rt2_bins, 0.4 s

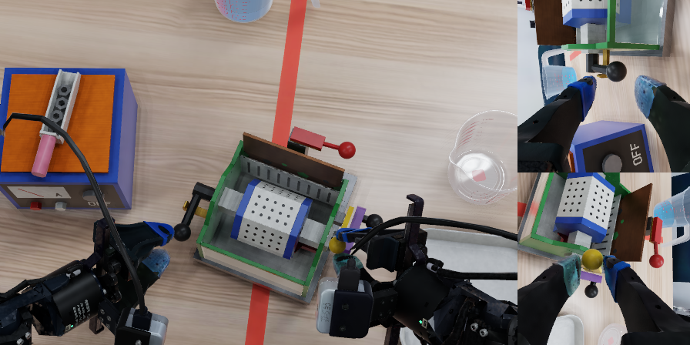R 261 -75 133, 49 62 -60, 77 1 64, 18. L 255 105 75, 65 -61 -45, -49 12 -86, 33. Camera 57 -20 913, 33 4 -94, 13 -99 0

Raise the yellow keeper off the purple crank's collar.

0 130 129 131 129 132 129 203 128 128 128 128 128 128 165
